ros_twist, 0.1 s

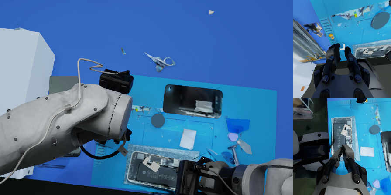R 263 -76 30, 16 74 -66, 98 -20 0, 0. L 358 79 41, -1 -1 -100, -30 -96 1, 13. Camera 227 4 885, 25 -1 -97, -2 -100 0

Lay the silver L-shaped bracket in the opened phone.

right_twist: {linear: {x: 0.000, y: 0.000, z: 0.000}, angular: {x: 0.00, y: 0.00, z: 0.00}}
right_gripper: {position: 0.000}
left_twist: {linear: {x: -0.001, y: 0.003, z: -0.007}, angular: {x: -0.01, y: 0.02, z: 0.03}}
left_gripper: {position: 0.006}
